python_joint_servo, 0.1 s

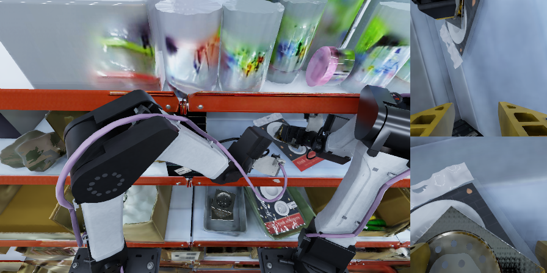R joints -25 115 46 36 -29 -6, 449 -352 346, 87 12 -47, 4 -98 -18, 88. L joints -58 107 54 18 -24 73, 309 -141 403, 74 -43 -51, -46 24 -86, 36. Camera -96 22 874, 70 -2 -72, 0 -100 2
right.servo_j([-0.439, 2.005, 0.798, 0.636, -0.503, -0.097])
right.gripper.move(0.088)
left.servo_j([-1.018, 1.862, 0.947, 0.313, -0.426, 1.279])
left.gripper.move(0.036)

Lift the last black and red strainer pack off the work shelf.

right.servo_j([-0.369, 1.926, 0.733, 0.612, -0.421, -0.059])
